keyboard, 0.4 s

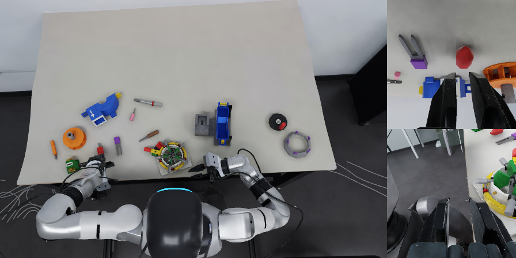R -12 977 183, -95 28 -16, -9 23 97, 20. L -346 1000 253, -17 77 61, -96 1 -27, 13. Camera 1051, -1 94 34, 100 1 0

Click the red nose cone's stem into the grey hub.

L> a1 f6 w3 x1
